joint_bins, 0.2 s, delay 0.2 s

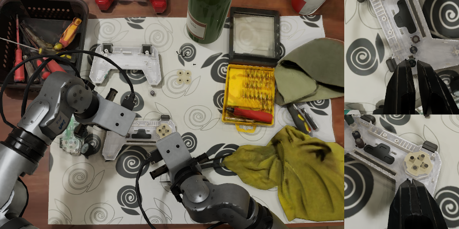R joints -29 -16 35 -30 65 63 -51, 259 21 16, 63 40 -66, 53 -85 -1, 0. L joints -76 61 -69 17 -16 1 -79, 293 130 38, -16 -35 -92, -93 38 1, 8. Camera 163 5 812, 20 1 -98, 4 -100 0

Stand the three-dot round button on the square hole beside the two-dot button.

128 128 128 128 128 128 128 0 131 126 127 130 129 127 131 19
